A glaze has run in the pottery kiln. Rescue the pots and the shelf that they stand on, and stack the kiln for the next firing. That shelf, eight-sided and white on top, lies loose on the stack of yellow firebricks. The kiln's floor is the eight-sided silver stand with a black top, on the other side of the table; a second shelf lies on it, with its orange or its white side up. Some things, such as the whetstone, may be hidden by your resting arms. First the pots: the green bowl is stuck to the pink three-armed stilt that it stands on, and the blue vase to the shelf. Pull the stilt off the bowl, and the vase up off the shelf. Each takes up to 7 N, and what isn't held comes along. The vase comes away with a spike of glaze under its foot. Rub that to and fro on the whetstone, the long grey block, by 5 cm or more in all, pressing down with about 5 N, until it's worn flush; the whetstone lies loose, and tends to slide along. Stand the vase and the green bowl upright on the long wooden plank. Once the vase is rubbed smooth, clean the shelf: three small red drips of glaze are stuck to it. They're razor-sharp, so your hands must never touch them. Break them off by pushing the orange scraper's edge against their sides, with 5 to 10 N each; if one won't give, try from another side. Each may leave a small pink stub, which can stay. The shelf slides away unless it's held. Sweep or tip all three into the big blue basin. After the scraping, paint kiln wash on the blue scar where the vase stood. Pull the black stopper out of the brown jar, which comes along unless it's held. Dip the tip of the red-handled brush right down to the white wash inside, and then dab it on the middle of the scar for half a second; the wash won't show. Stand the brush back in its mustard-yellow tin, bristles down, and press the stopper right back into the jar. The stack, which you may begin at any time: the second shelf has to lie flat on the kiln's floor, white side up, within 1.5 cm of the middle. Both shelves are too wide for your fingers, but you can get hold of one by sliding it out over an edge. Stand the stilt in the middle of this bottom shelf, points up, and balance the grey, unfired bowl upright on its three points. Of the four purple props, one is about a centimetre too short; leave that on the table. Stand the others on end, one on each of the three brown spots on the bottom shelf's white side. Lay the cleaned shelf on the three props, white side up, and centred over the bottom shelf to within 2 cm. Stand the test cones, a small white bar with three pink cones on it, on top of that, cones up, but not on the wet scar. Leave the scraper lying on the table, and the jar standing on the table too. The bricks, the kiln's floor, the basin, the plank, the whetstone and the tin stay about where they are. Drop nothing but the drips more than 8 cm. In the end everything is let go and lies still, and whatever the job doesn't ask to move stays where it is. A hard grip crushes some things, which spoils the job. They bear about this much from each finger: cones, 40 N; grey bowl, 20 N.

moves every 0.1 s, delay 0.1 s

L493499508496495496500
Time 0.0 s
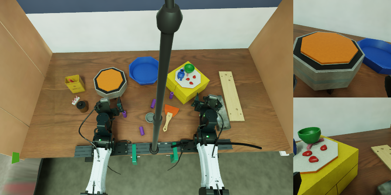C562 R584705362519513597598508480100 L449708360497515599599485505099

L486498517491489493500
L481499522487484490493
L476486524490481489493
L475475526494480489492
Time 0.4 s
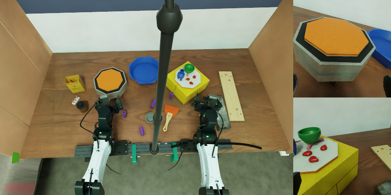C562 R584705362519513597598508480100 L446714365489533594596480519093

L475474526494480489495
L475474526494479489494
L475476526494479489500
L475477527494479489494
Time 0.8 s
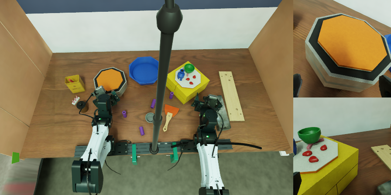C562 R584705362519513597598508480100 L440712373477549584588474539085

L474477527494479489495
L475477528494479489494
L476477529495479489500
L476477529495480490494
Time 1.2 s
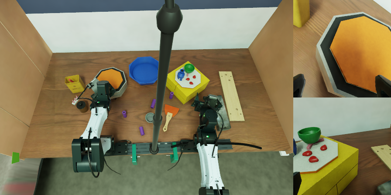C562 R584705362519513597598508480100 L434712379468566568576474560077

L475479530495480490495
L475482530495480491494
L476484530495480491500
L476486529494480491494
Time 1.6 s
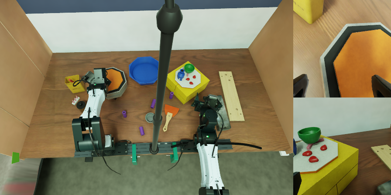C562 R584705362519513597598508480100 L428711386465579551560477577069

L476487530494480491500
L477491531494480491494
L478494531494481491500
L479498530494481491500
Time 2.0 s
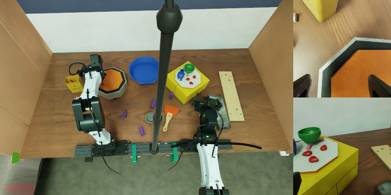C562 R584705362519513597598508480100 L421712393465589530541485590062

L480501529494481490500
L482505528494481490500
L483508528494481490500
L484511527494481490500
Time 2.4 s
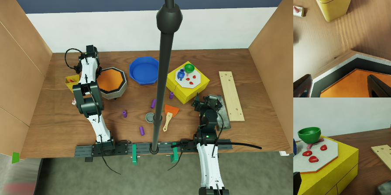C562 R584705362519513597598508480100 L416715399471595510522496597062

L485512525494482490500
L489508520498487493500
L495509513501492496500
L500507507502496497500
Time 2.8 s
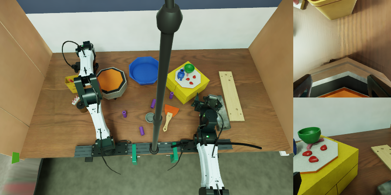C562 R584705362519513597598508480100 L413720404478598499508503600062

L501508504501498498500
L501510502
L502513500499499498500
L504511500499499497500
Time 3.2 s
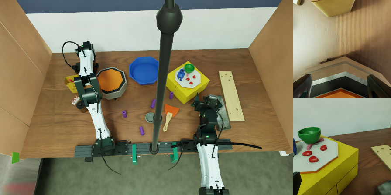C562 R584705362519513597598508480100 L413722404480598499507502600062

L505508502
L506507504501500497500
L507508504501500497500
L506507503
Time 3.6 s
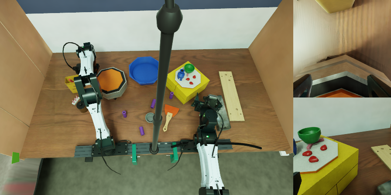C562 R584705362519513597598508480100 L414723404482598500506502600062

L504505502
L502503502
L502503502
L501503502
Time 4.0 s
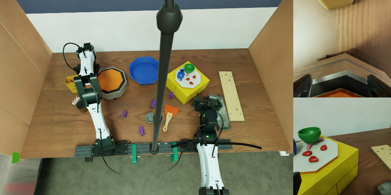C562 R584705362519513597598508480100 L415724404483599500506501600062

L501503502
L501503502
L501503501
L501502501
L501502501
L501502501
L500502501
hold
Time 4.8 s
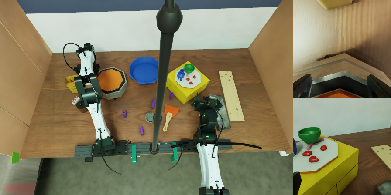C562 R584705362519513597598508480100 L415724405483599500506501600062

hold
hold
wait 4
L505499500501500498500
L509500499501500496500
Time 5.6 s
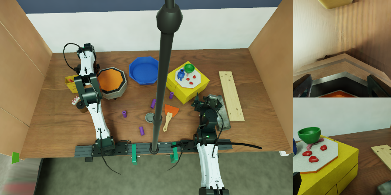C562 R584705362519513597598508480100 L415725405484599499506502600062

L512501497501500494500
L514502495500499494500
L517502494500499492500
L521501493499499489500
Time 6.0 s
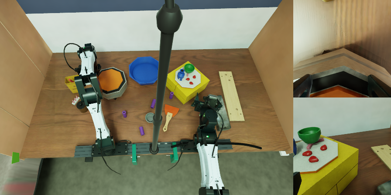C562 R584705362519513597598508480100 L417725405487599500505501600062

L527501493499500487500
L531500493499500485500
L533500493499501484500
L535500493499501483500
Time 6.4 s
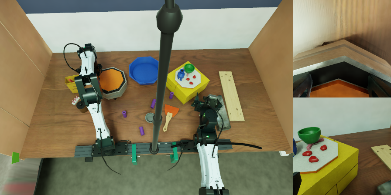C562 R584705362519513597598508480100 L422725405496600500506500600062

L533500493499500483500
L531500493499500484500
L528500493498500486500
L524500493498500489500
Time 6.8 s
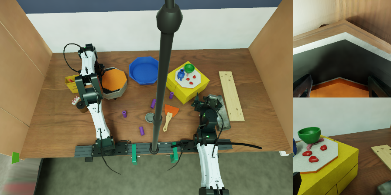C562 R584705362519513597598508480100 L427725404507600501505499600062

L522500493498500490500
L518500493498500491500
L516500492498500491500
L516501492498500492500
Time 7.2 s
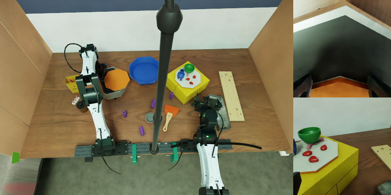C562 R584705362519513597598508480100 L432725404514599501506499600062

L514501492498500493500
L512500492498500494500
L512500492498500494500
L512500492498500495500
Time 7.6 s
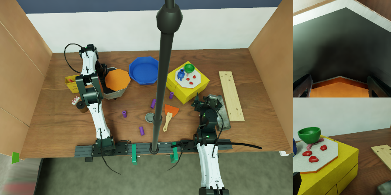C562 R584705362519513597598508480100 L433725404516599501506499600062

L511501492498500495500
L511501492498500495500
L509501493498500496500
L508501494498500497500
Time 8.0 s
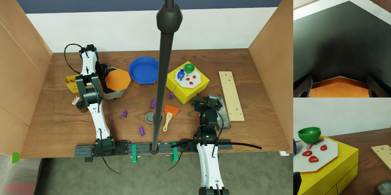C562 R584705362519513597598508480100 L434725404518598500505499600062

L506501495
L504500497
L502500498
hold
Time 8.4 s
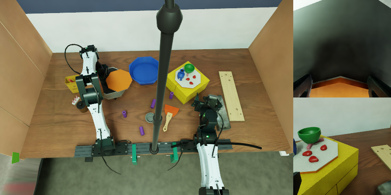C562 R584705362519513597598508480100 L436725403520598499505500600062

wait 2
R486498505497495505494 L495497501501500502500
R471495509495491510494 L491494503502500504500
R472491509496492511500 L489494504502500505500
R472481510498494513494 L485491504502499506500
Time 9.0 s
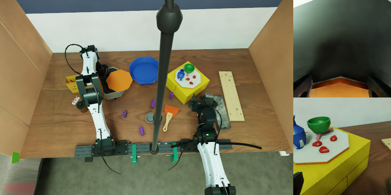C562 R576709365507523597599513490094 L436725402520598498505500600062

R471480511498494516494 L481489506503499508500
R477483509499496513500 L481489508504499508500
R476484510498495515493 L475480509504499510500
R470484512497493517493 L470470509504499512500
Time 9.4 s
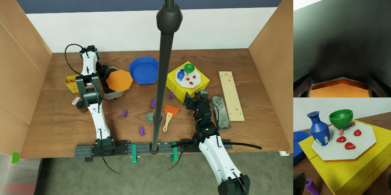C562 R568708367497530595597524496086 L436724401520598496505503600062

R474484511499494514500 L471473511505499512500
R468486511498492515494 L473483507505498510500
R463486513497490517494 L474490499503497508500
R469485511498492515500 L476491498502497507500
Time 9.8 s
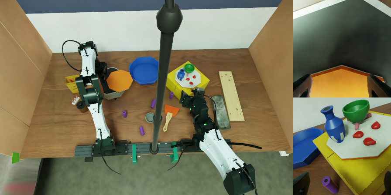C562 R559709371485535592593537501077 L433718402515599498505501600062

R468487510498491516494 L468491487502494507500
R464487511498490517494 L461490476502492507500
R466487511498490515500 L461488477503491507500
R465489510497489515493 L459486477505491507500
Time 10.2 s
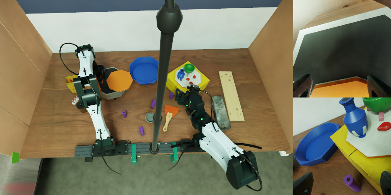C562 R549710374472538588587550506072 L428720394516599495499506600062

R464488511497489515493 L459490475505491507500
R463487511497489515500 L460493472504490507500
R459490512495487517494 L467492483504494507500
R454493512494486519494 L477489494504497507500
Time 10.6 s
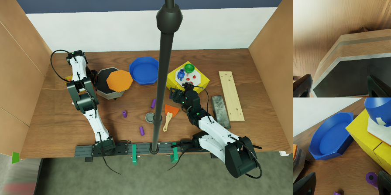C562 R540712377460540582579561509063 L421720386516599496489505599062

R463489510496489515500 L482489501505499507500
R461492508495488515494 L483489502505500507500
R458491511495487517494 L483489501504500507500
R464491509496489514500 L483488502504500507500
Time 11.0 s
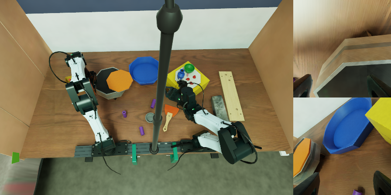C562 R528714381444538573566574513055 L420720386514599497489504599062

R463495508495488515493 L484490501504500506500
R458494510495486518493 L488492502503500505500
R465495509495488514500 L493495502502500503500
R462498506493487514494 L497498502
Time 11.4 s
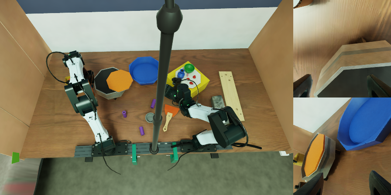C562 R519716384432534565554583513047 L417718385510599500489501599062

R457495508494486517494 L499498503
R464495508496488514500 L500498503
R464500506493488514494 L500498503
R459499508493486516494 L500498503
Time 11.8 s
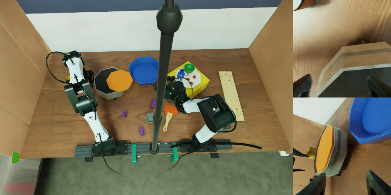C562 R511718386422528556542590513041 L416718385510600500489501599062

R465497507494488513500 L500498502
R464502505492487513500
R461499507493486516500
R467499506495489513500
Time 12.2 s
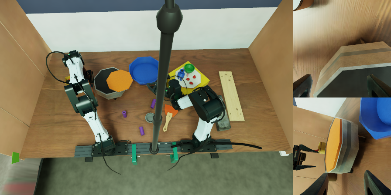C562 R500719390413518546527596512038 L416718386509600500489501599062

R469503503492489512500
R470500504494489512500
R468500506494489512500
R477501502495491508500
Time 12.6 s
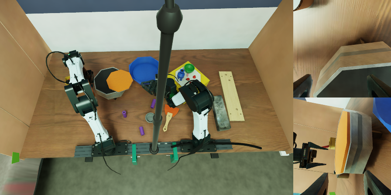C562 R492722392408510537514599507038 L416718386509600500489501599062

R480500501495492507500
R481498502497493508500
R481499503498494507500
R483501502497494506500
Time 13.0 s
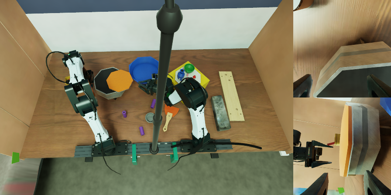C562 R488723393405505531507600503038 L416718386509600500489501599062

R484499502498494505500
R485498502498495505500
R485499501499495505500
R485500501499495505500
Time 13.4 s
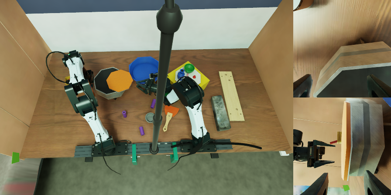C562 R485723394404502528502600500038 L416718386509600500489501599062

R487500501499496503500
R490499500500497502500
R492497500501498502500
R493497500
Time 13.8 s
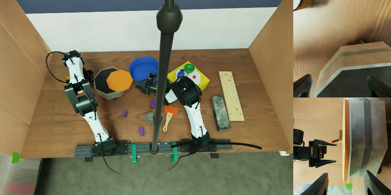C562 R483724394403500526500600498038 L416718386509600500489501599062

R493498500
R493498500
R495498499
R497499499
